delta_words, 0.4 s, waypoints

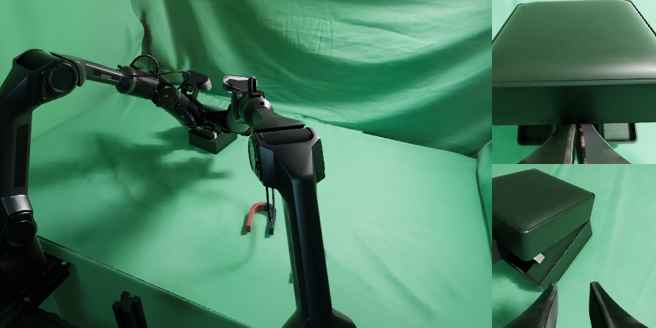R -26 553 898, -15 70 70, 98 18 3, 21. L -114 580 956, 37 76 54, 82 0 -57, 0. Camera 655, 0 60 80, 100 -1 0

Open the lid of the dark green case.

R right 15 down 5 near 7 tipnear 2 ccw 7 tipright 3 open 1 L right 22 up 51 away 47 tipaway 4 ccw 1 tipright 3
